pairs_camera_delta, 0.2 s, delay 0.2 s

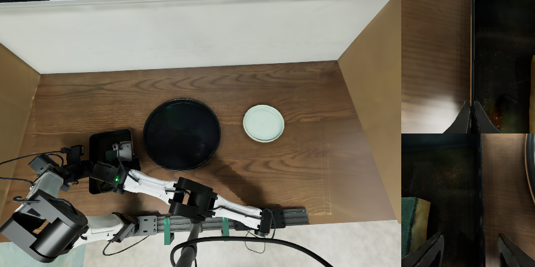R -308 99 842, -20 -33 92, 98 -11 17, 45. L -476 135 840, 4 -12 99, 97 -22 -7, 3. Camera 872, -1 -33 -94

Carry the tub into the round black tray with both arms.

R: position x=+8 y=+7 z=+11 rotation rx=-0.5 ry=+1.9 rz=-0.7 grip=-1 | L: position x=-1 y=+2 z=+0 rotation rx=-1.1 ry=-1.1 rz=+0.9 grip=-3
